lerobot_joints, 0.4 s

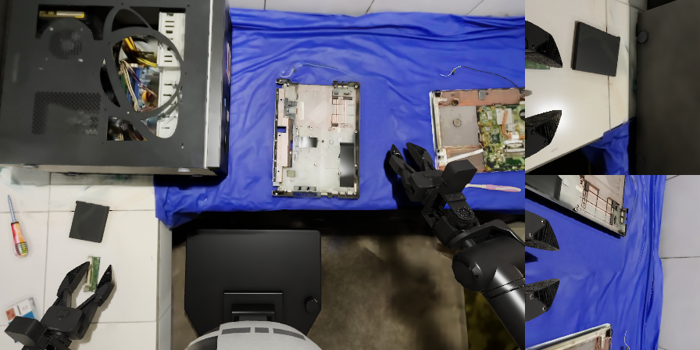R joints 22 -63 10 -105 -60 8 -10, 445 -395 57, 78 11 -61, 14 -99 0, 36. L joints 77 16 28 -121 30 -2 -22, 130 394 55, 75 -15 -65, -12 -99 9, 55. Camera 301 -1 843, 8 -3 -100, 1 -100 3
{"right_j1.pos": 22.0, "right_j2.pos": -63.0, "right_j3.pos": 10.3, "right_j4.pos": -105.0, "right_j5.pos": -59.9, "right_j6.pos": 8.4, "right_j7.pos": -9.7, "right_grip.pos": 39, "left_j1.pos": 76.9, "left_j2.pos": 15.8, "left_j3.pos": 27.5, "left_j4.pos": -120.5, "left_j5.pos": 29.5, "left_j6.pos": -2.1, "left_j7.pos": -21.8, "left_grip.pos": 60}

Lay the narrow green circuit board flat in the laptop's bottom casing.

{"right_j1.pos": 22.0, "right_j2.pos": -63.0, "right_j3.pos": 10.3, "right_j4.pos": -105.0, "right_j5.pos": -59.9, "right_j6.pos": 8.4, "right_j7.pos": -9.7, "right_grip.pos": 40, "left_j1.pos": 81.7, "left_j2.pos": 14.4, "left_j3.pos": 30.4, "left_j4.pos": -114.8, "left_j5.pos": 27.6, "left_j6.pos": -10.0, "left_j7.pos": -23.4, "left_grip.pos": 61}
